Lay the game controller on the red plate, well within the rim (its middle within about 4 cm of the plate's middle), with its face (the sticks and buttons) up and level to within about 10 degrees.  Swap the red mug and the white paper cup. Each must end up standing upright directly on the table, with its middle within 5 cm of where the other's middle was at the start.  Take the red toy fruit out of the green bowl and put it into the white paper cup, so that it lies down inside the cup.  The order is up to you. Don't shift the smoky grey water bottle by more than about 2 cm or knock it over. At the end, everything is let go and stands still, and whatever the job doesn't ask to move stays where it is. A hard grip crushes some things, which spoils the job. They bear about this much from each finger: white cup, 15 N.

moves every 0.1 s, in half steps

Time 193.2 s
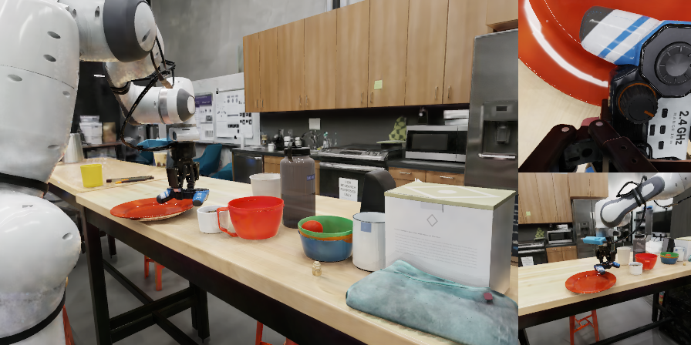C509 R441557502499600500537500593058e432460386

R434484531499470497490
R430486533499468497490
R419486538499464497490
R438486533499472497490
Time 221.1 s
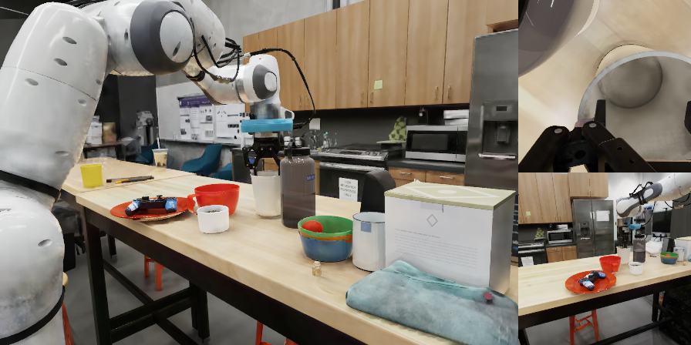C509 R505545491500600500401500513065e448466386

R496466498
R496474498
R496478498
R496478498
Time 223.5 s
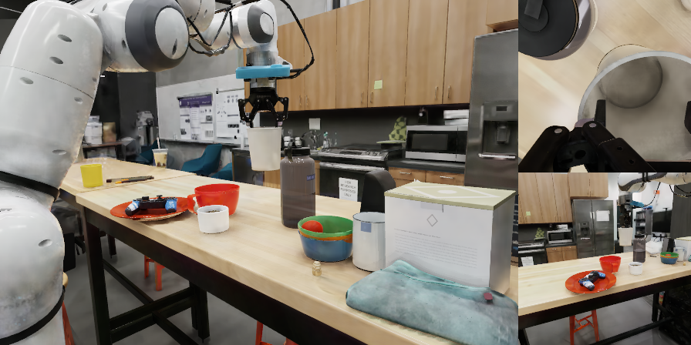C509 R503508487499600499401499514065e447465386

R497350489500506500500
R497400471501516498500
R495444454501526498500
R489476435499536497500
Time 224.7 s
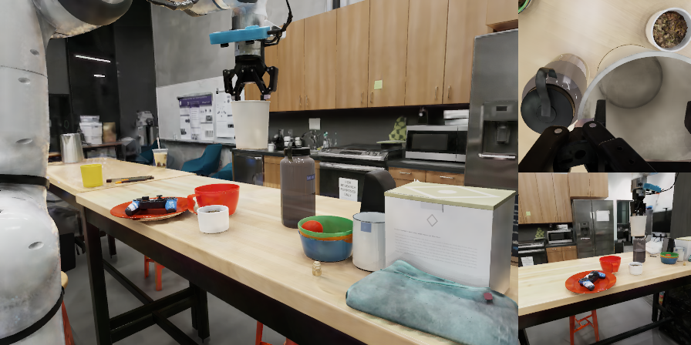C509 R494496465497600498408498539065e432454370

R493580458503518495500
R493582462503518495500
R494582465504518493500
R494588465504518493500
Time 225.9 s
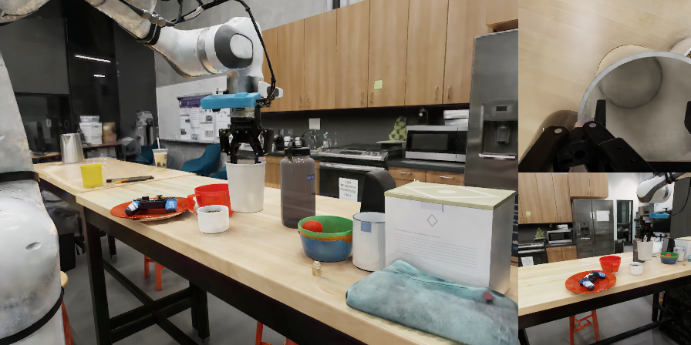C509 R490533453497600497413498550065e420451360

R499554481506514494500
R500544487506512494500
R503534490506510494500
R505528496506510494500
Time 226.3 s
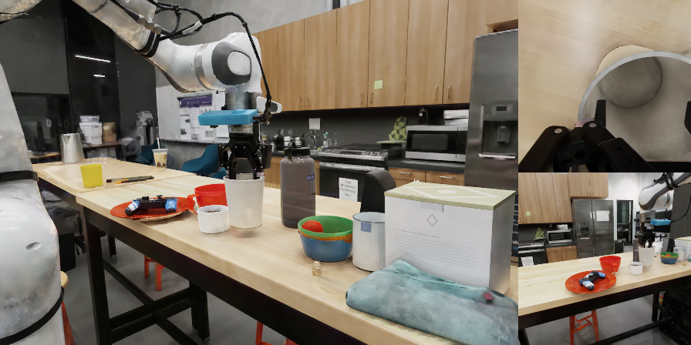C509 R489540451497600497414499552065e419451359

R505520498506508494500
R507516499506508494500
R506514501506508494500
R507512504506508494500
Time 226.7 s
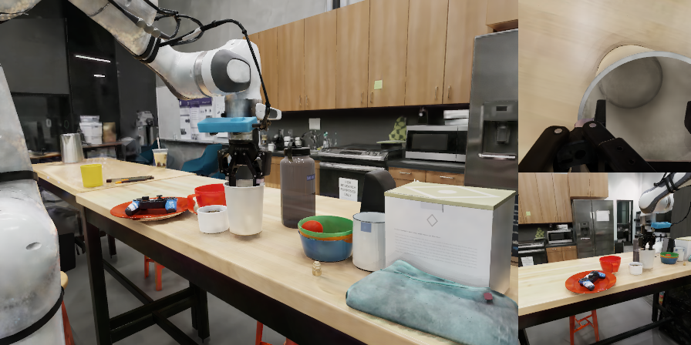C509 R489544450497600497415499552065e419450359

R507514504506508494500
R507514504505506496500
R506510506505506496500
R508506506505506496500
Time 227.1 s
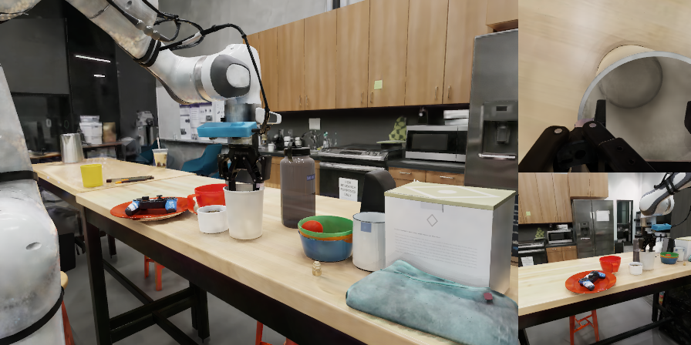C509 R489547449497600497415499553065e419450359

R509500509505506496500
R509498509505506496500
R509498509505506496500
R509498509505506496490
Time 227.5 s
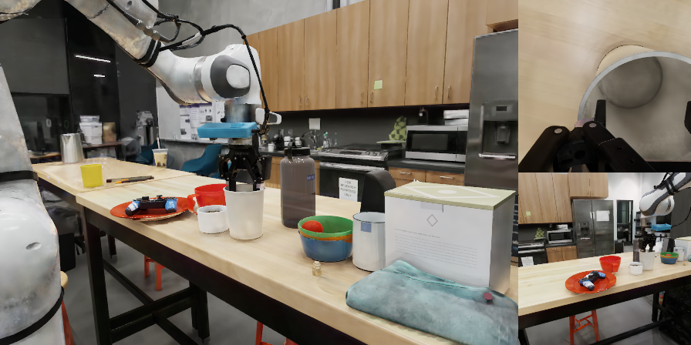C509 R489547450498600498415499553064e419450359

R508500506503506495490
R503500504502504496493
hold
hold
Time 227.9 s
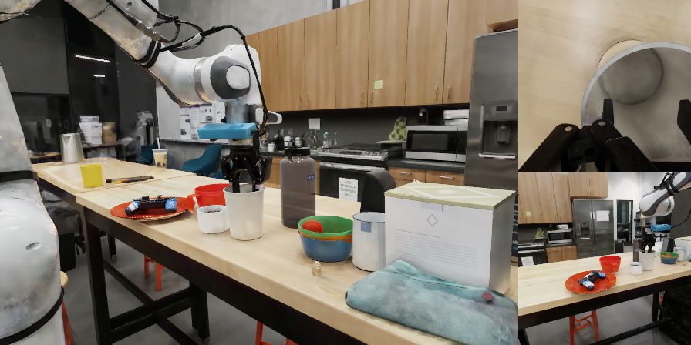C509 R490547451499600500416499555055e419450359

R500500500
hold
hold
hold
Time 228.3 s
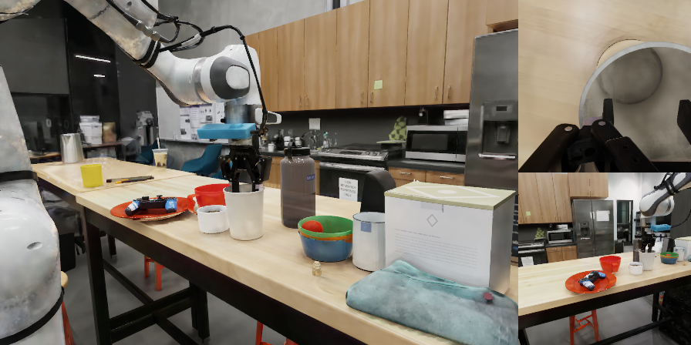C509 R490547451499600500417499555055e419450359

hold
hold
R503454499
R503408499
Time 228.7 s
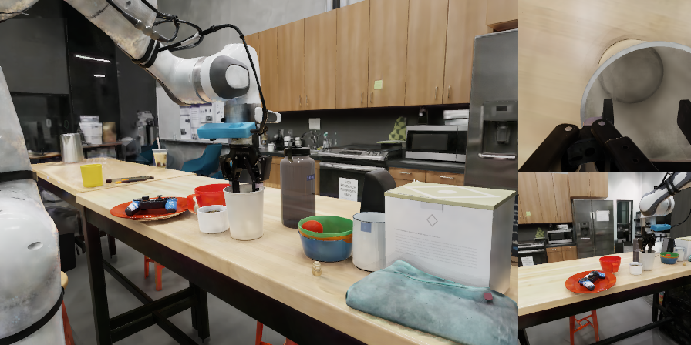C509 R490545451500600500416500555055e419450358

R520400479503510506500
R536410458506520514500
R533444459505520516500
R543474453509526521500
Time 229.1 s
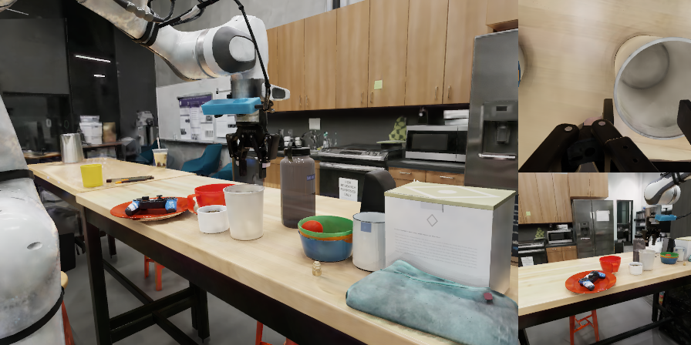C509 R495533445499600503422497562055e416450355

R546492452510528523500
R542498454510526523500
R548498448510528523500
R551500446512528524500
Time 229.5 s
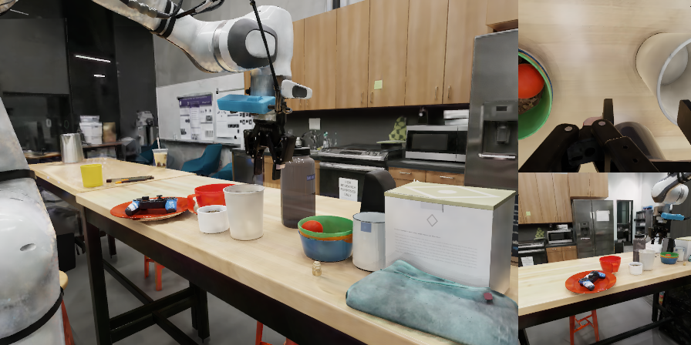C509 R503532437492599510433488573055e418450353

R545500454510524523500
R550502452512526524500
R553504451514528525500
R549504458513524523500
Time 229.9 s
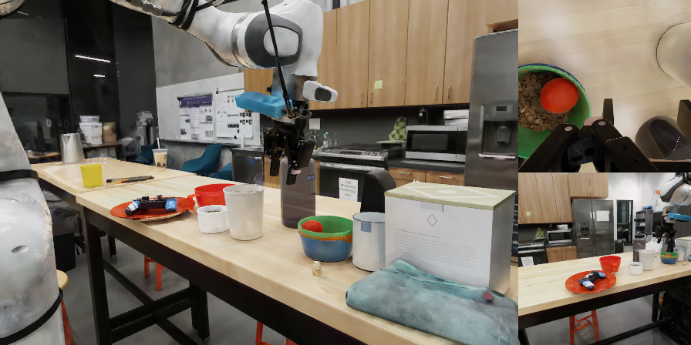C509 R511533428487598517447478582055e420450353

R553508456513524523500
R557512456513522523500
R557514456513520523500
R548510469510514519500
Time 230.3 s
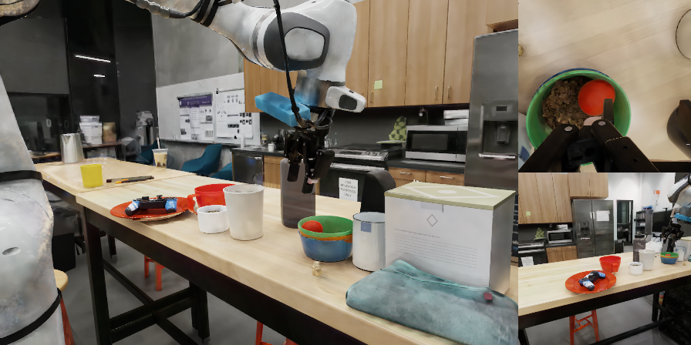C509 R519535419483596524461471587055e423450352

R543510475511510517500
R536508483510508515500
R533508484510506515500
R533506486509504514500
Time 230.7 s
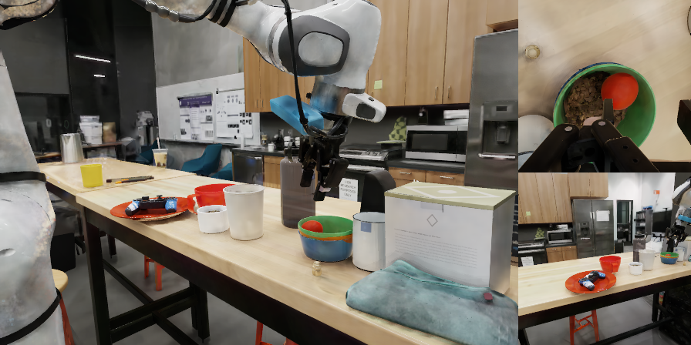C509 R524538414481594528470467589055e427451353

R529504488510502512500
R526502493508500511500
R522502496508498511500
R520502497509498509500
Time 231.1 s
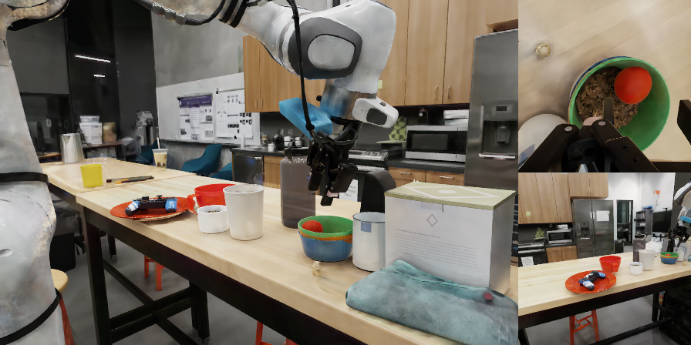C509 R526539412480593530474465590055e429451353

R520500497509498509500
R520500497509498509500
R516498499509498509500
R512496502507496508500
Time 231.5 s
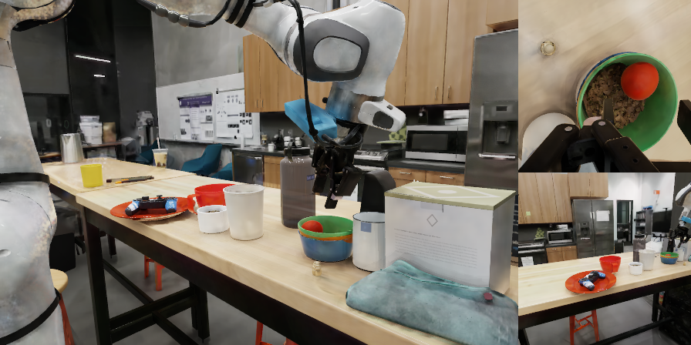C509 R528540410479593532477464590055e430451353

R509496505507494508500
R507494508506492506500
R507494508506492506500
R507494508506492506500
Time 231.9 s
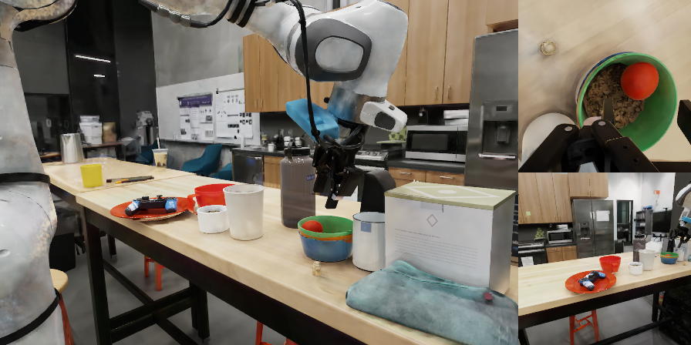C509 R528540410478592532476463590055e431451354

R508496506506494506500
R508500506503496504500
R504502505
R500500504
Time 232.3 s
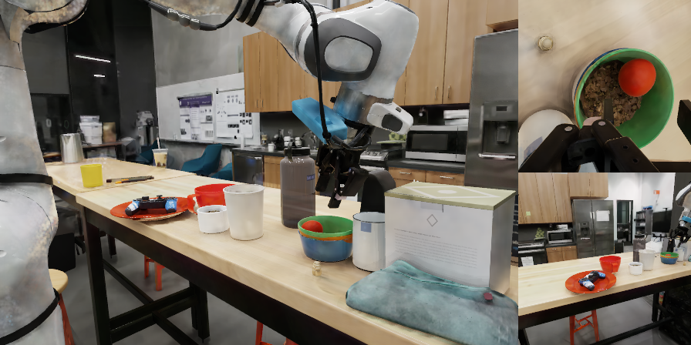C509 R530540410475591533475461589055e434452355

R496498503
R496498500
R496498498
R497498496
R497498496
R496498498
R496498498
R496498498
R487522507501506498500
R480546517502510496500
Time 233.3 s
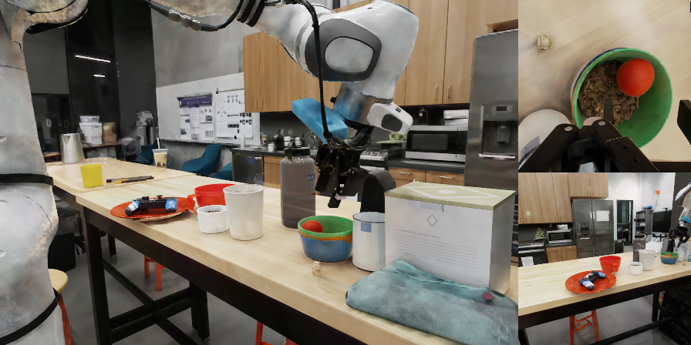C509 R530540411475591533475461588055e434452355

R481546515502510496500
R481556519502510496500
R483554520501508494500
R486552522501508494500
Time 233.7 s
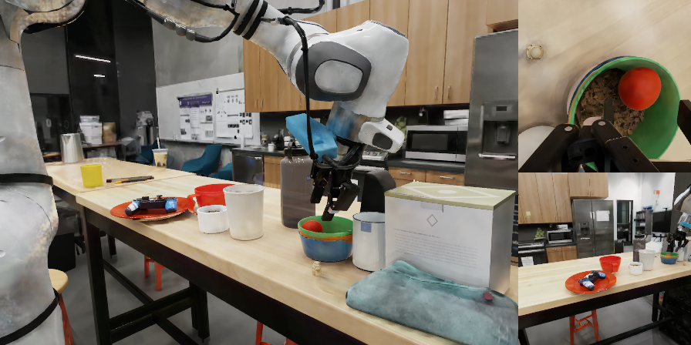C509 R527547413476591535477460589055e433452355

R488540519501506494500
R491534518500506496500
R494530515500504496500
R494528515500504496500
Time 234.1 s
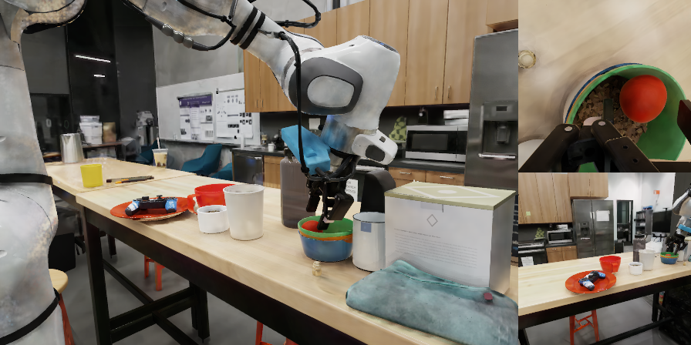C509 R525551415477591535478460589055e433452355

R496528516
R497528514
R499528515
R499530515
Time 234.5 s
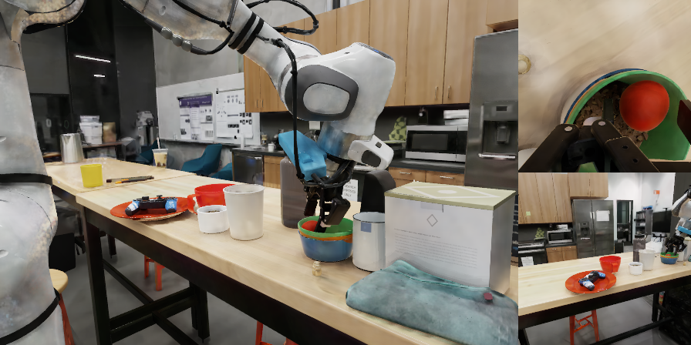C509 R524554416477591535478460589055e433452356

R501528514
R502524513
R506520510
R506516510
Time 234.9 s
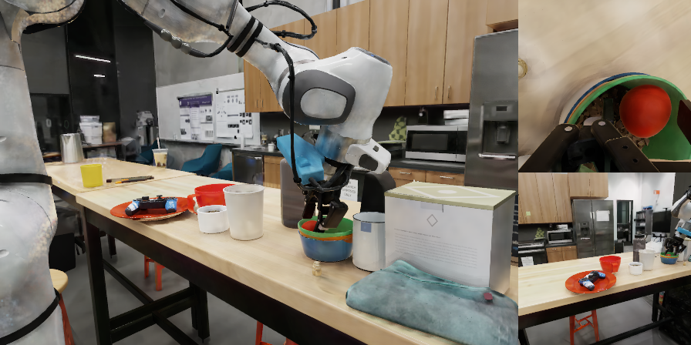C509 R524555416477591535478460589055e433452356

R507514508
R507514508
R507514508
R505514507
R503510506
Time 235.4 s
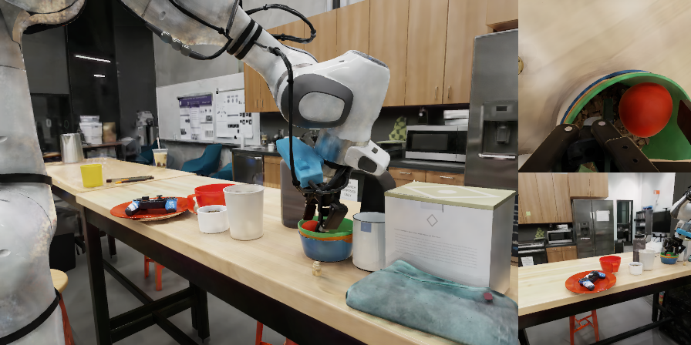C509 R524557417479591535478460589055e433452356

R504506502
hold
hold
hold
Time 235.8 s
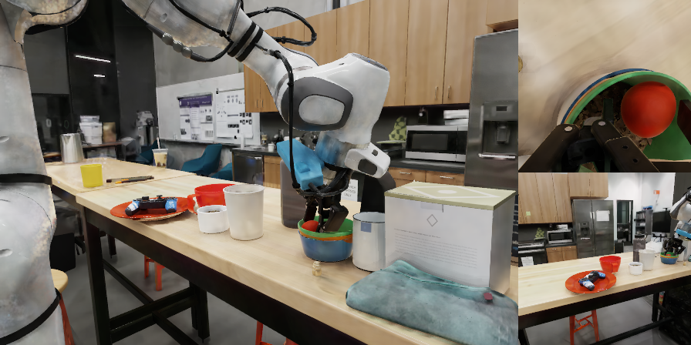C509 R525558417479591536478460589055e434452356

hold
hold
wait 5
R500496500500500500460
R500496500500500500460
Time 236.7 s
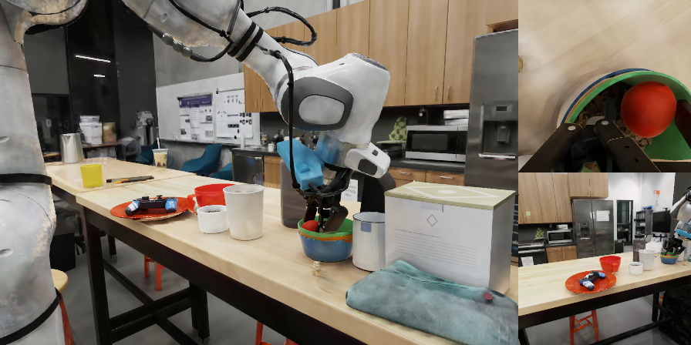C509 R525558418479591536478460589048e434452356

R500496500500500500460
R500498500500500500460
R498498499500500500460
R498498499500500500460
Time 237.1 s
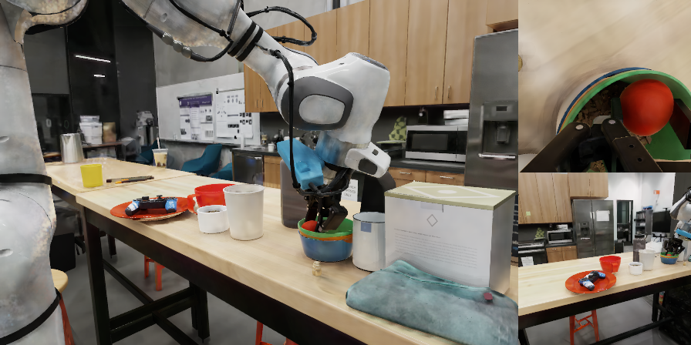C509 R525557418479591536478460589044e434452356

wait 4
R504474488
R509448478
R514422469
R516408461
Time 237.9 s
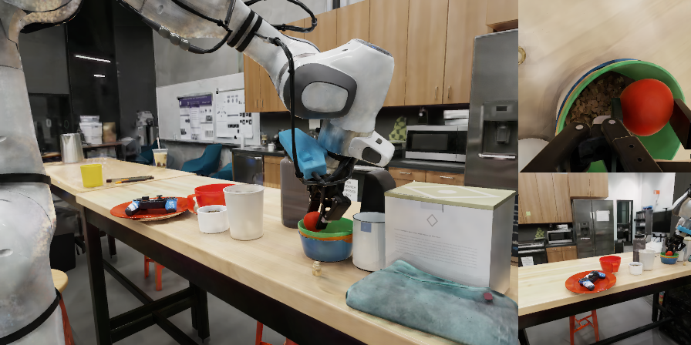C509 R526551416480591537478459589044e432451355

R516398457494498499490
R517394455488494496490
R506386467480490491490
R495382479474486489490
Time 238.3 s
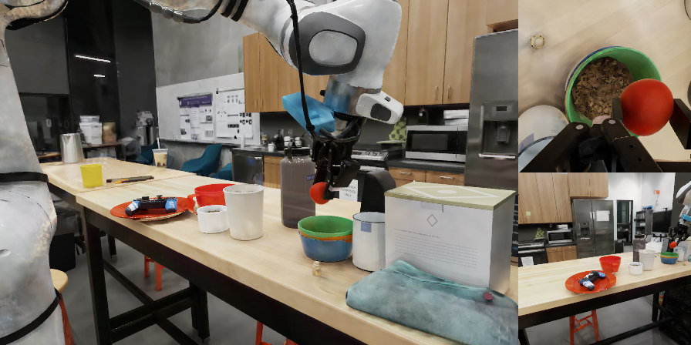C509 R529534411482593533475463589044e428451353

R472418510474488489490
R451456537478490491490
R435492554480490491490
R429512557480490491490
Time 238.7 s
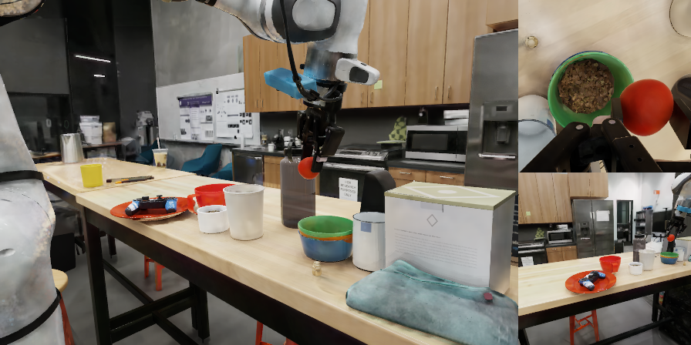C509 R522524418486596524468472591044e423450352

R428520555480492491490
R431522554483492489490
R435520554484492487490
R435518554484492487490
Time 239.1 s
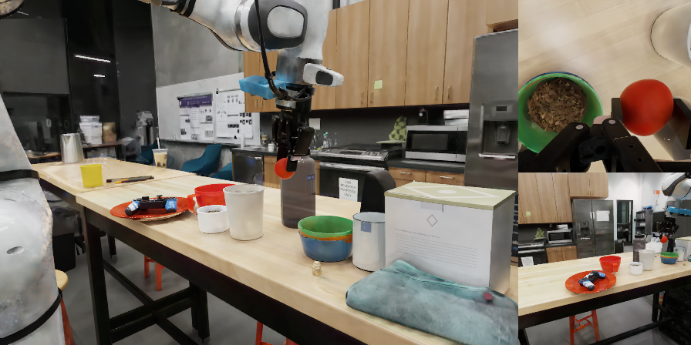C509 R511526428488598516463480591044e419450352

R435518554484494487490
R437518555485494485490
R439518556485494485490
R443516552485494485490
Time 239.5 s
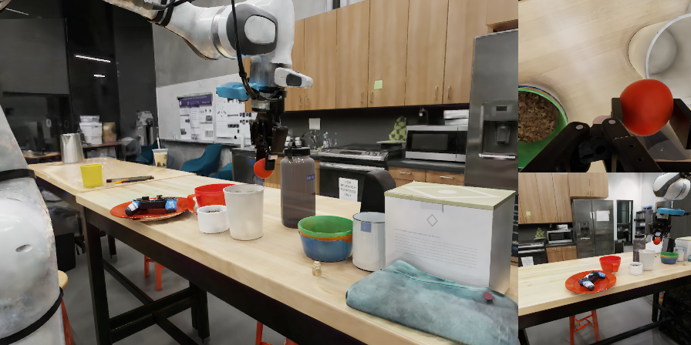C509 R500526438492599509459488590044e416450353

R461514536489494487490
R471514530490496488490
R479514523491496491490
R480514521491496491490
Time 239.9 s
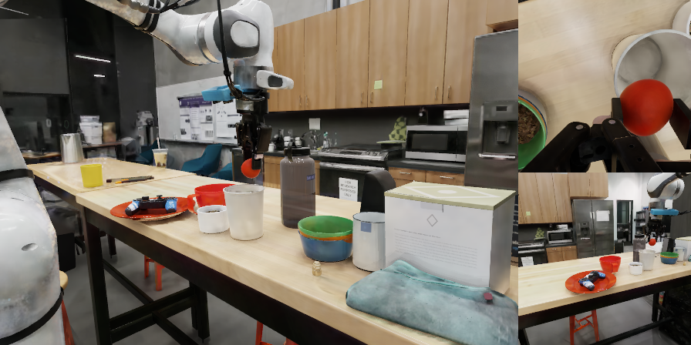C509 R494527444495600505456493590043e415450354

R483514520493496492490
R485512519493498492490
R492512516493498492490
R494512515495498493490
